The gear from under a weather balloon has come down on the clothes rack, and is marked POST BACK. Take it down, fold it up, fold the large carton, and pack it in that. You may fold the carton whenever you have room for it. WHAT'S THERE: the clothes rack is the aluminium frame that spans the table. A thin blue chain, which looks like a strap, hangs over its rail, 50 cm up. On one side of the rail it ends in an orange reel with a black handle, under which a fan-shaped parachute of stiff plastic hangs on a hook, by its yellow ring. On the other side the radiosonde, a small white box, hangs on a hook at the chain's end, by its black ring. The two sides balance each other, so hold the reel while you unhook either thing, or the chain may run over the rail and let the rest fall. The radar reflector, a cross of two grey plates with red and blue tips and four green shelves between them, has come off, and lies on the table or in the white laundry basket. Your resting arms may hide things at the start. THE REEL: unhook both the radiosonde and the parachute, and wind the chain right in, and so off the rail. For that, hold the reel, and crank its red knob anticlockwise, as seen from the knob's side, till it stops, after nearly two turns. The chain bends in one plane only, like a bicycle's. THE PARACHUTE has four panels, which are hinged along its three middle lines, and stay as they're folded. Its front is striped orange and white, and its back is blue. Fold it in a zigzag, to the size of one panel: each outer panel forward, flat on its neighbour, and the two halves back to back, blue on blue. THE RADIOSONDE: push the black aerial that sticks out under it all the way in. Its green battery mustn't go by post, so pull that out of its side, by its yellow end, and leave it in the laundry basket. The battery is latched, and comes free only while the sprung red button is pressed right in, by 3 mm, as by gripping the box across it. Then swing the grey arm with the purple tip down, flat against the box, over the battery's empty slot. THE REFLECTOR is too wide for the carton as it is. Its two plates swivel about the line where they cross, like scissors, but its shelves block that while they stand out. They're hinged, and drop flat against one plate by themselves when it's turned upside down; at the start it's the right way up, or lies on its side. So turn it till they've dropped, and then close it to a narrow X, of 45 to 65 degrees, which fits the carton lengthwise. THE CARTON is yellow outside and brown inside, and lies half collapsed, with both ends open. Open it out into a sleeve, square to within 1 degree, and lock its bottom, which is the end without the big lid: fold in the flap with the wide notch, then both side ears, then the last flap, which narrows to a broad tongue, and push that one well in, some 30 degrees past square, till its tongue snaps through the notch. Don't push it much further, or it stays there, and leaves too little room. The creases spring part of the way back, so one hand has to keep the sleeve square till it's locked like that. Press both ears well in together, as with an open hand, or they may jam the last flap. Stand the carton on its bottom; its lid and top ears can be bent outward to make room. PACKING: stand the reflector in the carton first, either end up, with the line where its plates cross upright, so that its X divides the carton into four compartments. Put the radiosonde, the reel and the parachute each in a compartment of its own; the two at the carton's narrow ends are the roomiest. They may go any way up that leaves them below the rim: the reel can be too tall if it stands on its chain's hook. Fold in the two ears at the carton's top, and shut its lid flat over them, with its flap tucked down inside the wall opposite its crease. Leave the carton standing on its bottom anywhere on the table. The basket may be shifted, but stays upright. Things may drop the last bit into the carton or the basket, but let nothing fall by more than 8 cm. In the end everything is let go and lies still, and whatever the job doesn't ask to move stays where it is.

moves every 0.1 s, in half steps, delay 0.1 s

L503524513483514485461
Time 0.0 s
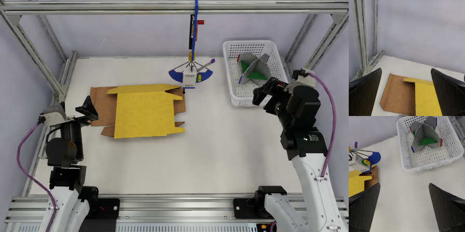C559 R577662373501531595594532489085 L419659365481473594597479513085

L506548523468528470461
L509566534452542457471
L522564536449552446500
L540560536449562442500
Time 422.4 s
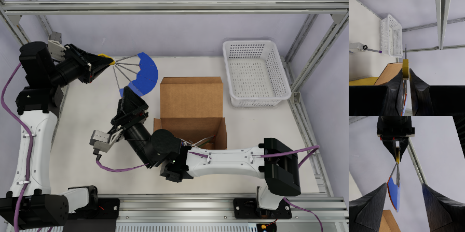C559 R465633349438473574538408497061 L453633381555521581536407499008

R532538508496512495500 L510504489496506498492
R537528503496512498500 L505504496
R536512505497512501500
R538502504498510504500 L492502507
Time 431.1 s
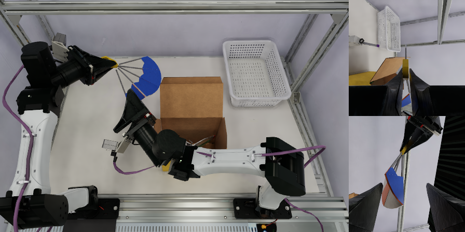C559 R470638353438479576492406467076 L456634379560522577534406500008

R486506502
R486504502
R487504503
R487504503
R487504503
R487504503
R486504502
R487504503
R492504503
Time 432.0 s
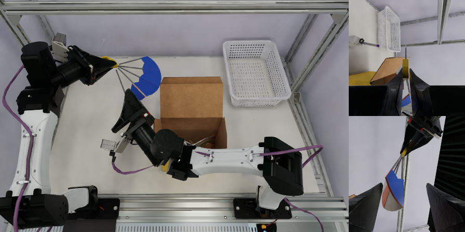C559 R469639353438479576491406467076 L456634379560522577534406500008

R496502500
hold
hold
R493498505500500500460
R490498511500500500460
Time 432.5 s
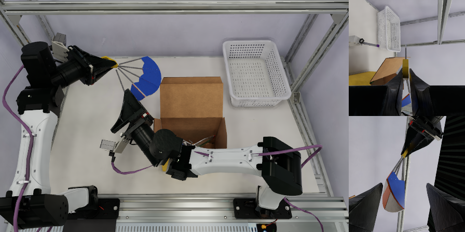C559 R468639353438480576491406467070 L456634379560522577534406500008

R488498510500500500460
R494500508498500499462
R496500503497500501467
R498496499499500502484
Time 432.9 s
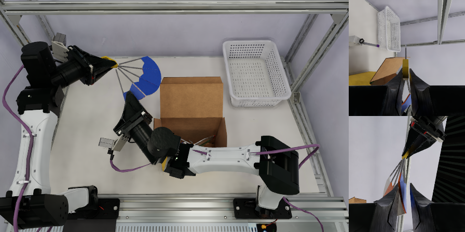C559 R467639355438480576490406468010 L456634379560522577534406500008

R498496499
R500496500
R499496502
R501496503
R499496502
R500496500
R500496500
R499496502
R499496502
R500496500
hold
R499496502
R501496503
R501496503
R500496500
hold
R500496500
R501496503
R501496503
R499496502
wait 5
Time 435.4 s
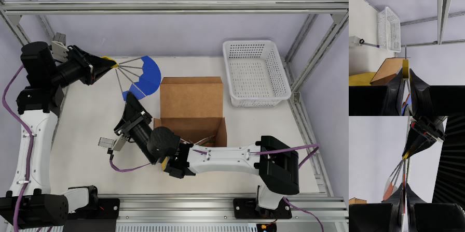C559 R467639355438480576490406468003 L455633380560521577534406499008

hold
hold
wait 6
R506490501487494504498 L501502498500500500492
R511482501473488509498 L501502498503500499492
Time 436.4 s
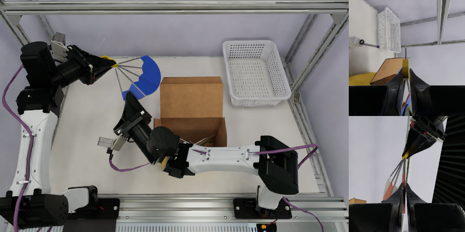C559 R467639355438480576491406468003 L455633380559521578534406499008

R515476501460482513498
R520472497452476511498 L502502496505504498492
R522472498449474512498 L502502496505504498492
R523474499446474513498 L503504495505504498492
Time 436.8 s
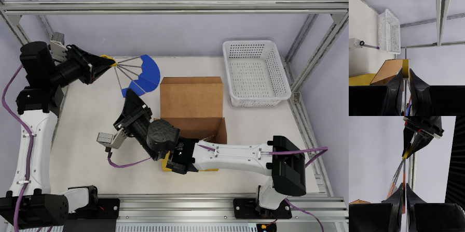C559 R467636355434489575498401483003 L455633380559520578534406499008

R522478500446474513498 L505506494505506498492
R522482500446472513498 L505508491505506498492
R523484503446472513498 L505508491507508499492
R525486504448470514498 L506508488507508499492
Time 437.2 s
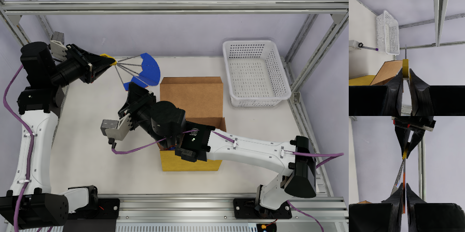C559 R469631357427502569505400508003 L455633381559518579533406497008

R527484505448470514498 L507504486508510497492
R528484503448470514498 L508502484508510497492
R525484504447468515498 L509498482508510497492
R527484505450466514498 L509498482511512497492
